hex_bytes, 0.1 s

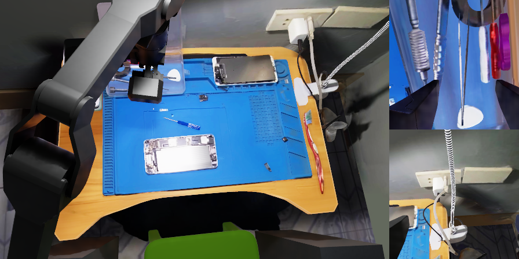R 378 334 207, -4 63 77, 100 1 4, 86. L -40 566 290, -5 100 8, 7 -8 99, 47. Camera 614, 9 96 27, 100 -10 0

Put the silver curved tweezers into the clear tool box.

80080080080080080000080680B7B97DC7FE8004D9
